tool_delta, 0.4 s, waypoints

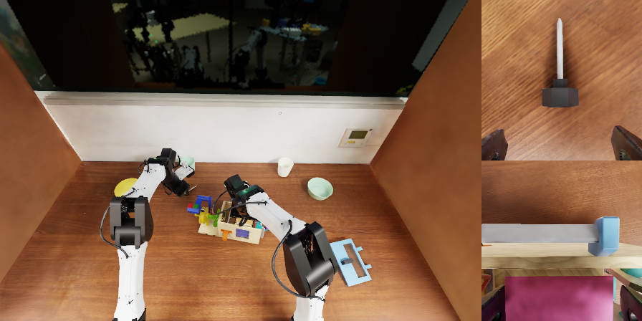R 47 769 442, 10 93 36, 98 -3 -18, 68. L -251 821 587, 17 95 26, 80 2 -60, 68. Camera 886, 2 73 69, 100 -3 0

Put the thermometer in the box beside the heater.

R520514416502502501499 L500500500500500500501
